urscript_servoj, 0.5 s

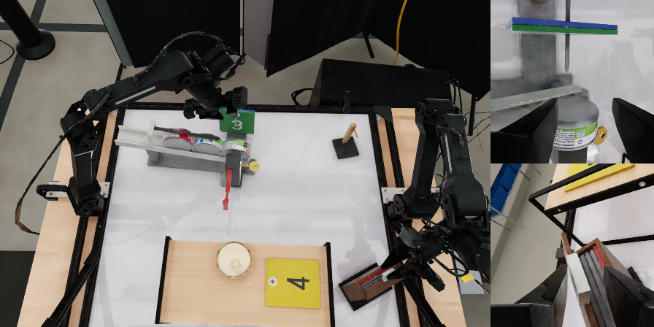R joints 89 40 34 -43 43 79, -190 -338 197, -46 70 -54, 83 13 -54, 25. L joints 32 111 108 -64 11 -59, 211 57 215, 3 -43 -90, -3 -90 43, 37. Camera -303 12 1066, 40 -1 -92, 2 -100 1
servoj([1.5560, 0.6948, 0.5853, -0.7546, 0.7550, 1.3805]) # right
rq_move(174) # right
servoj([0.5601, 1.9375, 1.8787, -1.1121, 0.1968, -1.0243]) # left
rq_move(136) # left

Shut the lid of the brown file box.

servoj([1.4281, 0.5006, 0.4333, -0.6521, 0.6415, 1.5650]) # right
rq_move(172) # right
servoj([0.5368, 1.9115, 1.8659, -1.1317, 0.2002, -0.6429]) # left
rq_move(116) # left
